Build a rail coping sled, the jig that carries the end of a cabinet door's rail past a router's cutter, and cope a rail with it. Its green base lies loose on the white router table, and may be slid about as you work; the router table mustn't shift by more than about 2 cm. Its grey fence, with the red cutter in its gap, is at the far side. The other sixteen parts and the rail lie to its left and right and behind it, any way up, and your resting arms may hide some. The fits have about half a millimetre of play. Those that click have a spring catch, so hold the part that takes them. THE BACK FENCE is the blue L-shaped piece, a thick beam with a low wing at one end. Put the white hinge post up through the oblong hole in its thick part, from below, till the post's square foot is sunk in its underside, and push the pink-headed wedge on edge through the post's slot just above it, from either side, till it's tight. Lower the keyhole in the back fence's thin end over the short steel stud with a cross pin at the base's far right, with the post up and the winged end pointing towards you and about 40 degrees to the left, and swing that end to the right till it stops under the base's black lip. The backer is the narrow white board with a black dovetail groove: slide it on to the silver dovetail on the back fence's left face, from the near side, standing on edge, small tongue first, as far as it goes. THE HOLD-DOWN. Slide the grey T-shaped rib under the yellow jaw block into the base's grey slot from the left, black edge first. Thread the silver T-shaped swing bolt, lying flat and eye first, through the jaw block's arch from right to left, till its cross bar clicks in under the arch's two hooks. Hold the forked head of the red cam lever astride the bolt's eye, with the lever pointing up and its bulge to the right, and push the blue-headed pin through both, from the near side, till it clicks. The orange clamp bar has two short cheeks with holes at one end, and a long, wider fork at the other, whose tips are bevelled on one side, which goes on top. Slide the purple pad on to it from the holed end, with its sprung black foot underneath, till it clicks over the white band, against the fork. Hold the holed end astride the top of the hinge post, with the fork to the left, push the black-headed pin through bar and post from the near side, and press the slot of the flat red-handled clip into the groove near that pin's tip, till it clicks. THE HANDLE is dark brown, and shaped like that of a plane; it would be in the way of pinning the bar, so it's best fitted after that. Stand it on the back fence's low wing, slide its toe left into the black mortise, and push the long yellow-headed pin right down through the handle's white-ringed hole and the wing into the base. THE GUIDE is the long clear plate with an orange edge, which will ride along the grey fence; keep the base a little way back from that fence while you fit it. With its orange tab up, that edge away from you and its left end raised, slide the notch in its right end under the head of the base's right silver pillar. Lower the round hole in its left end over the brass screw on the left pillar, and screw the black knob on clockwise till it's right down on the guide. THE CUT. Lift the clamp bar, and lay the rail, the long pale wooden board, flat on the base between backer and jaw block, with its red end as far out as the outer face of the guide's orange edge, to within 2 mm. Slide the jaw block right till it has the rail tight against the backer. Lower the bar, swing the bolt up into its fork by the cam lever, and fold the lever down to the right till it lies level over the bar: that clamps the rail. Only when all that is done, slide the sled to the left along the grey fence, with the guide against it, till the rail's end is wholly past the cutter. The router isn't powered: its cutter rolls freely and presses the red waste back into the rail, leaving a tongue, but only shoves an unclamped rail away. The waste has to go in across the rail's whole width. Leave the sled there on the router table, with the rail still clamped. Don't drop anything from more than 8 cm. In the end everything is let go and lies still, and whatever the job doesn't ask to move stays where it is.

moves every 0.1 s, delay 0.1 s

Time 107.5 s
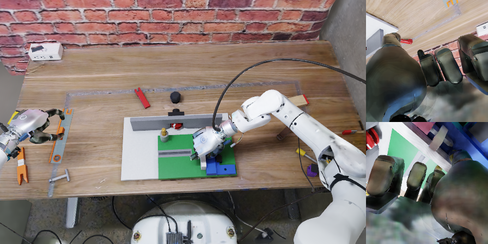C561 R521765360497597477600503503025e603683315 L395733375547584526491475596047e383692244

L474511511502486496500
L478511508500489497500
L479511507500489497500
L474511511501486496500
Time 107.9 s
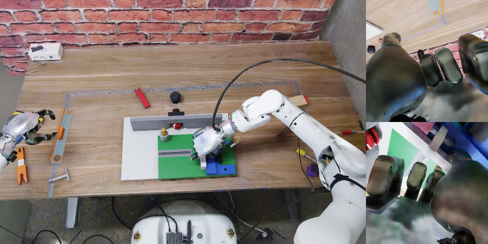C561 R521765360497597477600503503025e603683315 L385737378545582535474475593047e385696242

L480511508501489497500
L480510509501489497500
L473512512501485496500
L480510509501489497500
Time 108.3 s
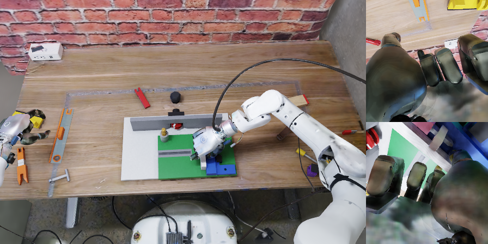C561 R521765360497597477600503503025e603683315 L375741382542580544456475586047e388700242

L481510508501489497500
L473511512501486496500
L480510509501489497500
L480510510501489497500
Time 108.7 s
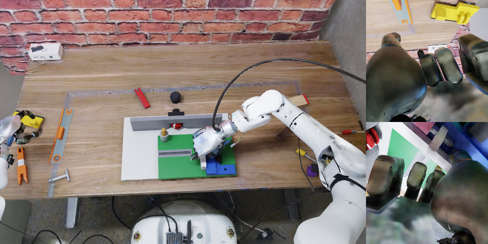C561 R521765360497597477600503503025e603683315 L365746385537577552441476577047e391704243

L474512512501486496500
L480510509501489497500
L481509510501489497500
L474511512501485496500
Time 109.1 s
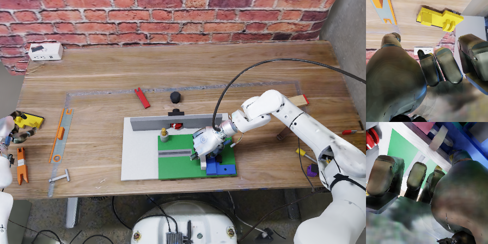C561 R521765360497597477600503503025e603683315 L356750388531575558428478566047e394708247

L479510510501488497500
L481509511502489497500
L474511513502486496500
L480510510501489496500
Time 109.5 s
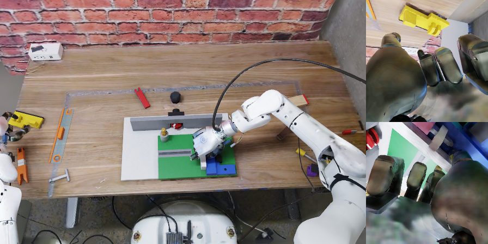C561 R521765360497597477600503503025e603683315 L346755392522573565416481551047e397712252

L482508511501490497500
L478508511501488497500
L479510510501489497500
L490504508501494498500
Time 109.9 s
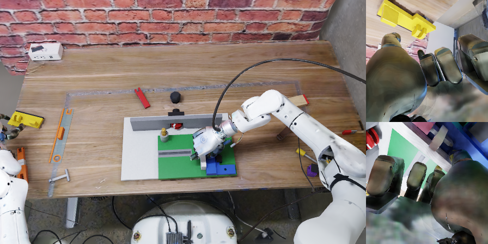C561 R521765360497597477600503503025e603683315 L337759395515571569408484536047e400714260

L491503506500495498500
L489504506500494499500
L489505506501494499500
L493504505501496499500
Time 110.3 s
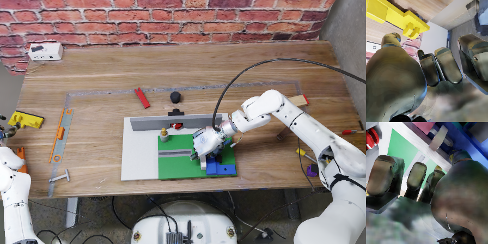C561 R521765360497597477600503503025e603683315 L333761397510571570405486528047e402714266

L493503504500496499500
L493502504500496499500
L494502504501497499500
L494502503501497499500
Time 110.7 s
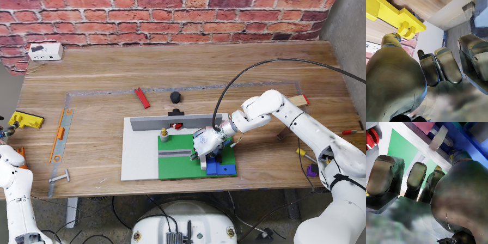C561 R521765360497597477600503503025e603683315 L330763398507570571404487523047e403714270

L495502503500497499500
L498500503
hold
hold
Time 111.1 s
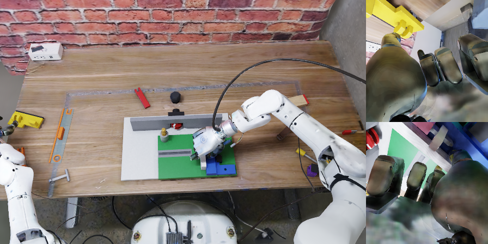C561 R521765360497597477600503503025e603683315 L328763399506570571403488520047e403714272

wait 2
L501508508
L501513513
L504514515
L502510514
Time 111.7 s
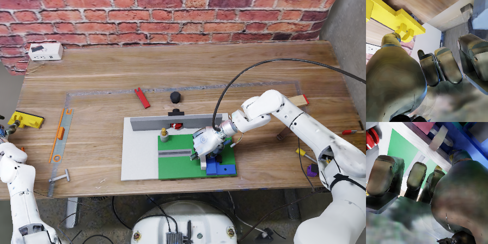C561 R521765360497597477600503503025e603683315 L328767401506570571403488520047e404713277

L502508511
L502506509
L501505508
L501504507
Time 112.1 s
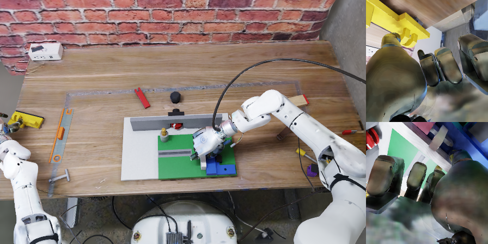C561 R521765360497597477600503503025e603683315 L328770405506570571403488520047e405710283

L501503506
L502504506
L502504506
L501502504500500499460
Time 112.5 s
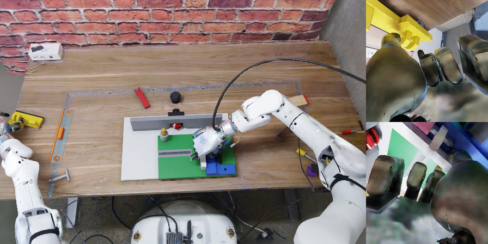C561 R521765360497597477600503503025e603683315 L329772407506570571403488520047e406709287

L500500502500500500460
L500499501500501500474
L501499501500501500474
L500499500500500500474
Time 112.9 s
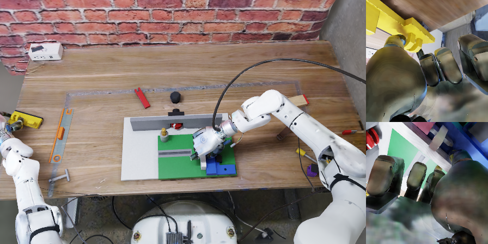C561 R521765360497597477600503503025e603683315 L329773408506570571403488520029e406708289

hold
hold
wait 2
R500478501
R501456503
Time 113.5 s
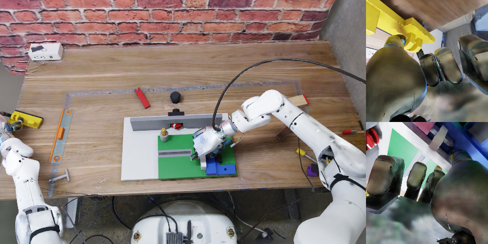C561 R521765360498597476600503503025e603682316 L329773408506570571403488520029e406708288

R499463507
R498484506
R499496501
R498496501
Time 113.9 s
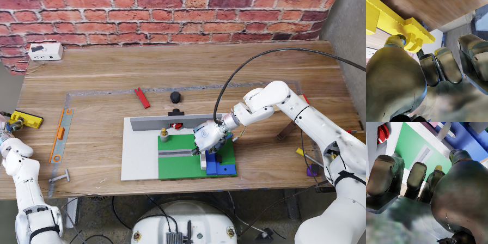C561 R522755361498597476600502503025e605678316 L329773408506570571403488520029e406708288

R498496501
R498496501
R498496501
R498497501
R499498501
hold
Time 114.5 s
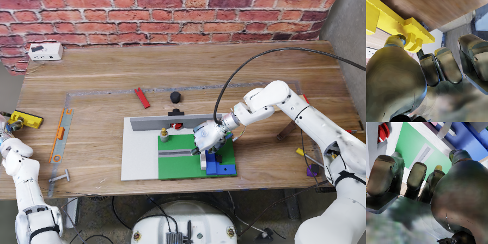C561 R521755360498597476600503503025e605678316 L329773408506570571403488520029e406708288

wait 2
L500493500
L500485500
L499480501
L499480500
